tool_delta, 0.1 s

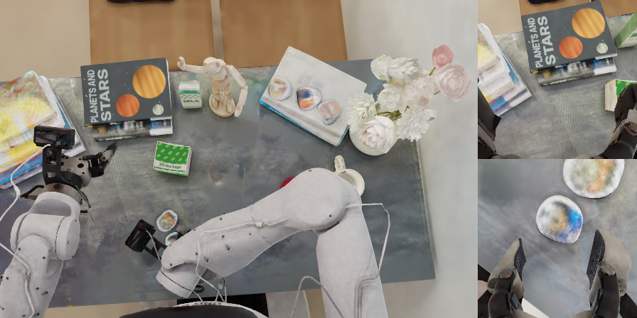R -146 1142 -52, -20 97 12, 52 0 85, 67. L -328 949 182, 5 56 83, 100 3 -8, 120. Camera 1183, 1 99 15, 100 -1 0

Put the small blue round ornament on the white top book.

R500500507500500500499
